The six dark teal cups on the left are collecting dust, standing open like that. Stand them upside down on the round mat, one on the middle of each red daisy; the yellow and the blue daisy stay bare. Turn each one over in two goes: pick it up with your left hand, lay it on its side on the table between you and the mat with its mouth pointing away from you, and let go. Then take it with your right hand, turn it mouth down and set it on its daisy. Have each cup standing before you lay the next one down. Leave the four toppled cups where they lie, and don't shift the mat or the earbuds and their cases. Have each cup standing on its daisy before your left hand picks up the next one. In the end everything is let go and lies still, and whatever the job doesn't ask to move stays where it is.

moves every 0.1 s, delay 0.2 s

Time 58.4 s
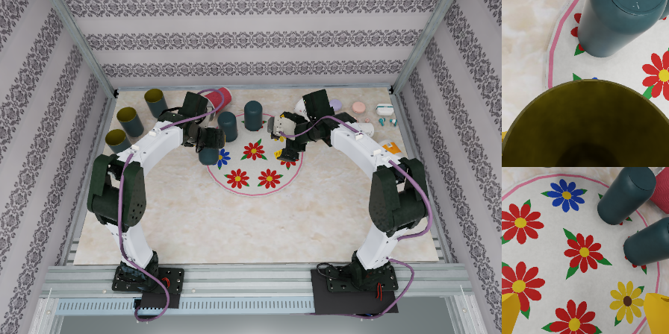C559 R521700390437571530509469594087 L463710398518590539598486485068

R512505448499487485500 L518504435476501502500
R512505449499487485500 L517504435475501504500
R512505449499487485500 L516506434475501505500
R512506449500487485500 L514509434474500507500
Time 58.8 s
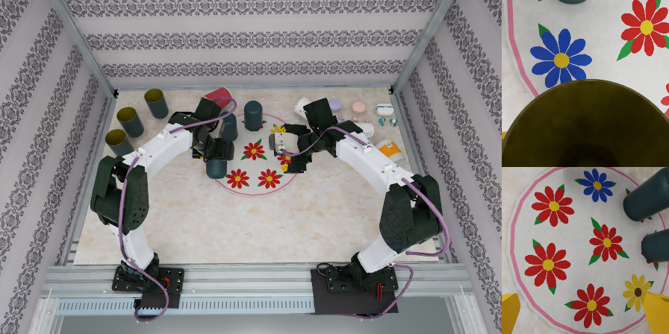C559 R524699378443577527495464593087 L470712385519595523597484483068

R512506448500486485500 L512514432473500508500
R512507449500486485500 L511518433472499510500
R512507450500486485500 L510521432471499512500
R512508450500486485500 L509522433471498513500
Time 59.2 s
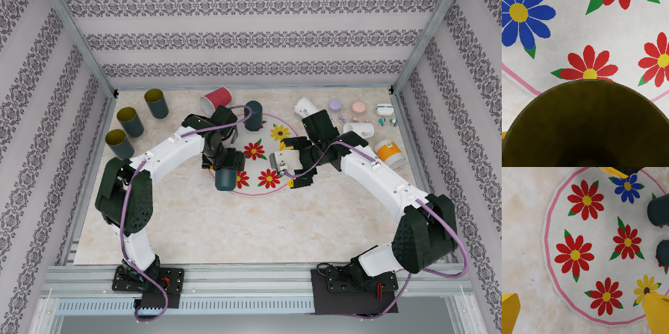C559 R526698365449582525480460589087 L479713373518598510597484482068

R512508450500486485500 L507520433472498514500
R511508451500485485500 L506520434473497515500
R511509453500485485500 L505520435474497516500
R510510454501485485500 L504522437475497516500
